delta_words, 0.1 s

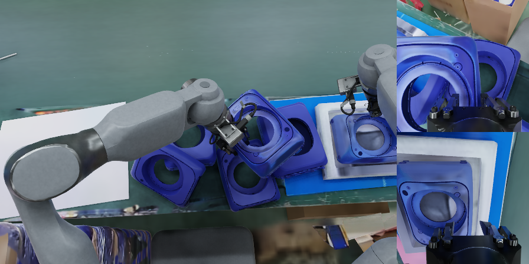R 550 919 386, 42 91 2, -6 1 100, 49. L 133 909 246, 41 90 -14, -74 25 -62, 34. Camera 1045, 0 95 32, 100 0 0

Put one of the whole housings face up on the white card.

R open 1 L right 1 up 40 away 3 tipaway 1 close 34
